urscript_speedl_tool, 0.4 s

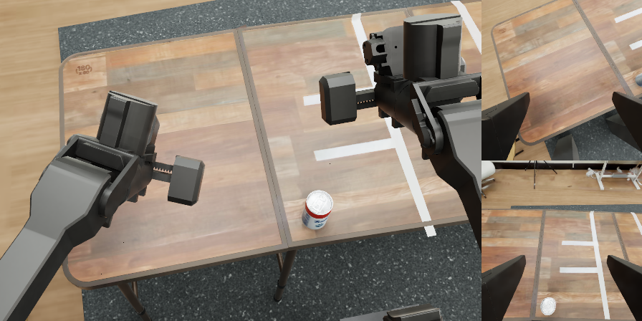R 188 575 428, -13 65 75, 98 -2 19, 86. L -142 666 337, 5 82 56, 98 7 -20, 86. Camera 989, 0 89 46, 100 0 0

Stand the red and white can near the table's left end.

speedl(in_tool([0.000, 0.000, 0.000, 0.00, 0.00, 0.00]), a=5) # right
rq_move(0) # right
speedl(in_tool([-0.013, 0.248, 0.122, -0.25, -0.35, 0.51]), a=5) # left
rq_move(1) # left
